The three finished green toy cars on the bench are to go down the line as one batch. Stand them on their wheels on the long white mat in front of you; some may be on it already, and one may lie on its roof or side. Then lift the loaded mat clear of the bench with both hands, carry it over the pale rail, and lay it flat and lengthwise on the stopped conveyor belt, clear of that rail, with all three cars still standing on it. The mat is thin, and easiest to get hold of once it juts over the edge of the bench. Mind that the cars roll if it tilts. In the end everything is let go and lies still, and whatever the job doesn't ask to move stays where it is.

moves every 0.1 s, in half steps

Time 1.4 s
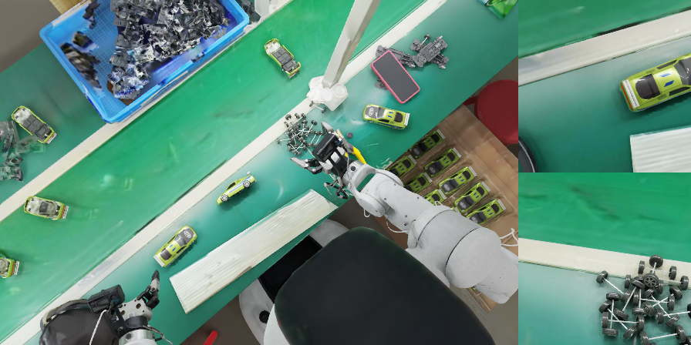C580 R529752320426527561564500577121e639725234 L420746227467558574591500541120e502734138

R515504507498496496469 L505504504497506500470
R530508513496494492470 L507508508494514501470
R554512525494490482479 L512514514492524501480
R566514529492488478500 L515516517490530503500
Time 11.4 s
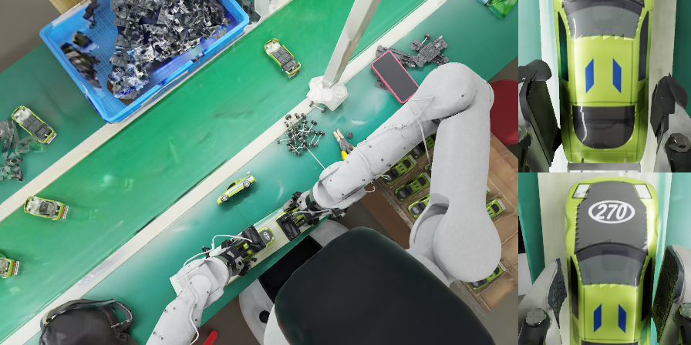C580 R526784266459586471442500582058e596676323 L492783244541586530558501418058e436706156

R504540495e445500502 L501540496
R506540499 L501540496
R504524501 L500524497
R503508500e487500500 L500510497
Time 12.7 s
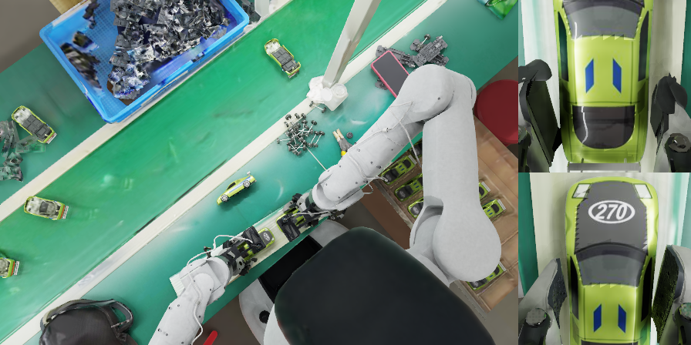C580 R526790266459587471442501582058e588676323 L492790243541586529558500418058e438708157

R500500500500500500540 L500500500500500500533
R500500500500500500540 L500500500500500500533
R500500500500500500540 L500500500500500500526
R500500500500500500527 L500500500500500500507
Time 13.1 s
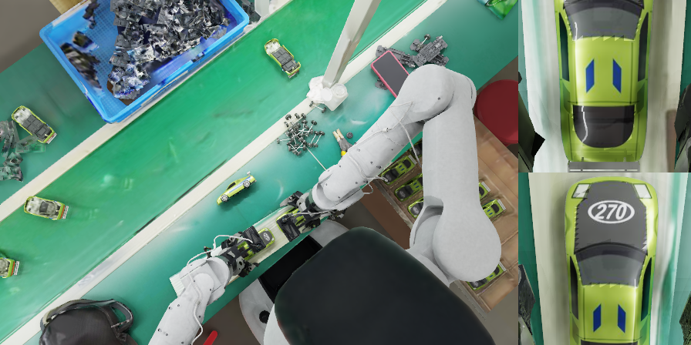C580 R526790266459587471442501582102e588676323 L492790243541586529558500418089e438708157

R500500500500500500514
R500500500500500500506
hold
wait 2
R500490500 L500480500
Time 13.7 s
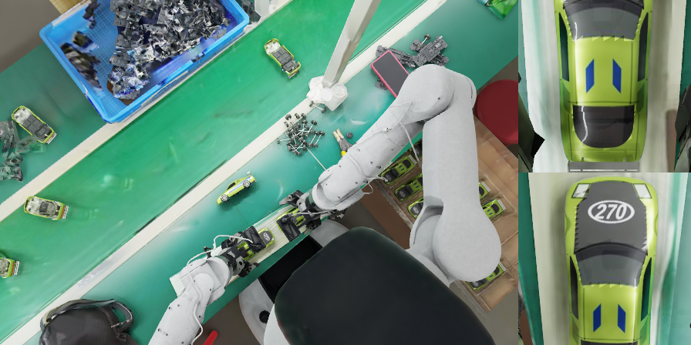C580 R526790266459587471442501582112e588676323 L492790243541586529558500418090e438708157

R500480500 L500458500
R500466497 L497432508
R500458497e500456497 L493416515
R508452506498498503500e518448496 L485428552503502502500
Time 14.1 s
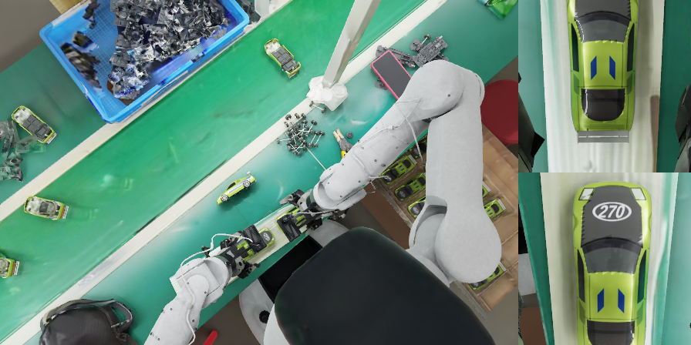C580 R527783266459586470442501582112e591670322 L493777245542586528557499418090e436705158

R515450517495498506500 L479450585
R529464531490502510500 L476466608503504502500e504528585
R539476541486502512500 L472472613e508526593
R549488548486502512500 L474474614502502501500
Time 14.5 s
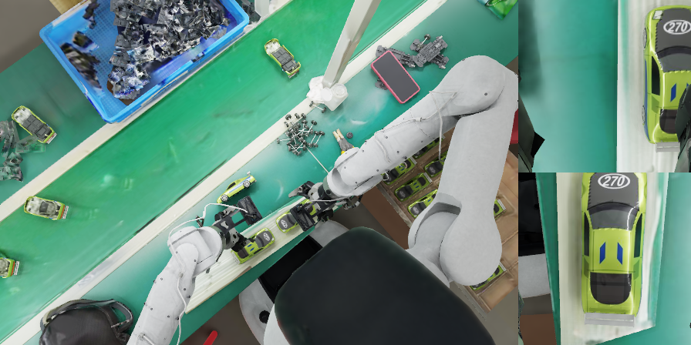C580 R533777271454581463441504581112e604664320 L489771264542586527555500416090e436709173

R546490551487504513500 L472474613502504501500
R539492544487504510500 L473474609
R533494539488504509500 L474476604500502503500
R525496533492502507500 L479482582
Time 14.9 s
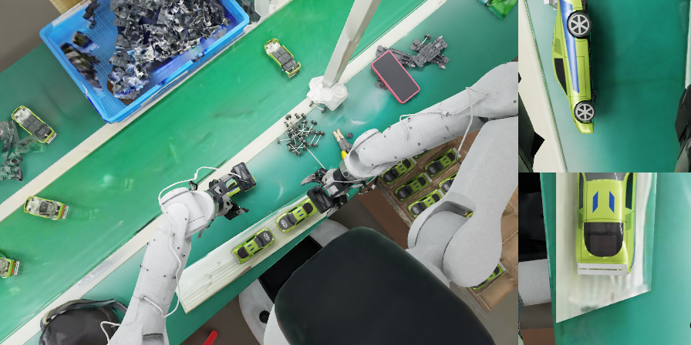C580 R540775279448573456442507581112e617663316 L485767284543586527552500415090e438708191

R521498524493502505500 L483486563
R510498513e522506492 L490494533
R505502507e515506494 L496496512
hold
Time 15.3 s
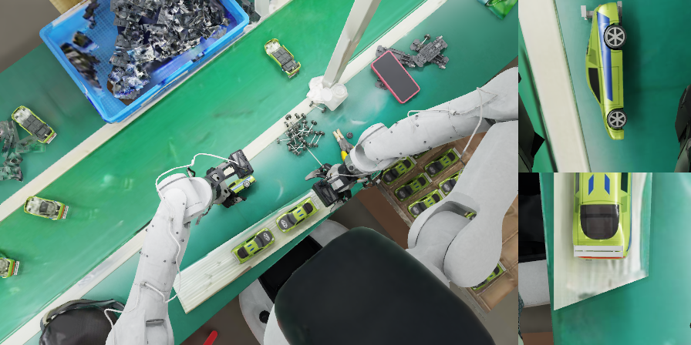C580 R543775281446571455443508581112e620664315 L484766290542587527553500415090e440707197

hold
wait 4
L500522500498500503491
L502544501496500505491
L507568501494500508493
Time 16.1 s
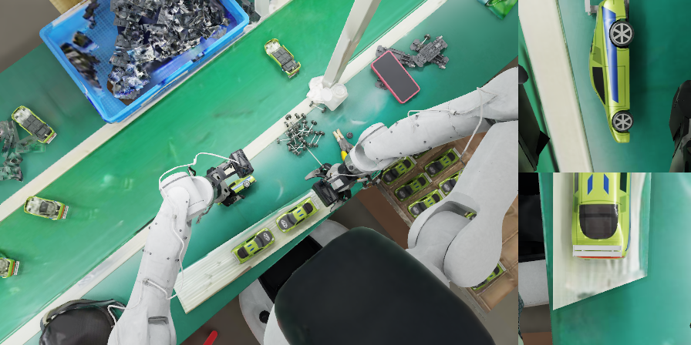C580 R543775281446571455442507581112e620664315 L483771291539588526553501415082e442708198

L510582500493498509500
L511572499493498505500
L508560496
L502550497e507504508
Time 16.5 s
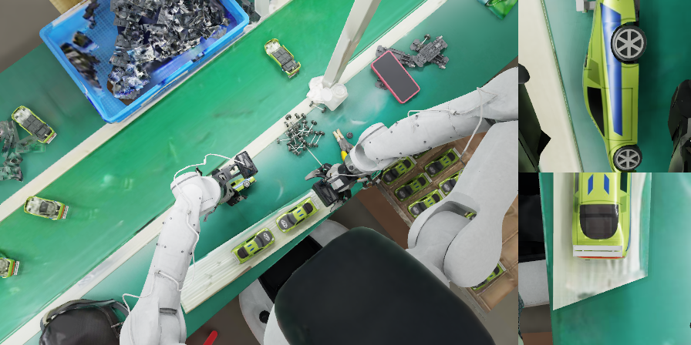C580 R543775281446571455442508581112e620664315 L484783292536590524553501416081e446712201

L504550495e505500509
L500530497
L500510500
hold
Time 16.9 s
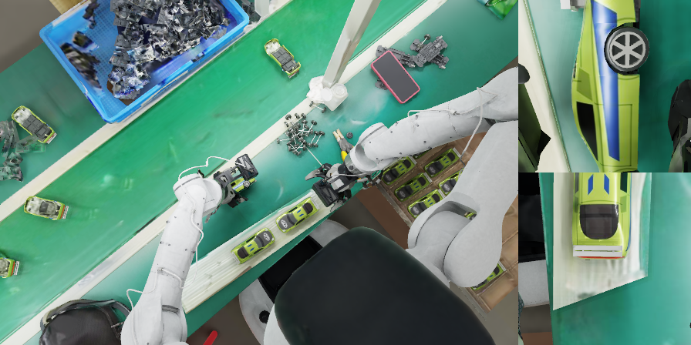C580 R543775281446571455442508581112e620664315 L484788291536590523553500415081e446712202

hold
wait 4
L500500500500500500460
L500500500500500500460
L500500500500500500460
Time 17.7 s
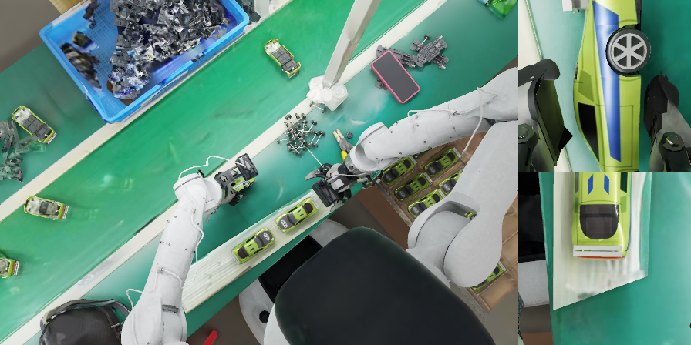C580 R543775281446571455442508581112e620664315 L484788291536590523553500415045e446712202

L500500500500500500475
L500500500500500500485
L500500500500500500485
L500500500500500500485
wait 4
L500478500
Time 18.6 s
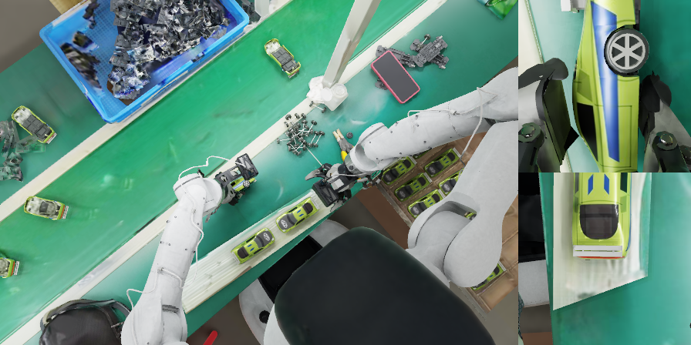C580 R543775281446571455442508581112e620664315 L484788291536590523553500415040e445711201

L500454500
L495426491506500505490
L489412479512500507490
L480440441524500514490
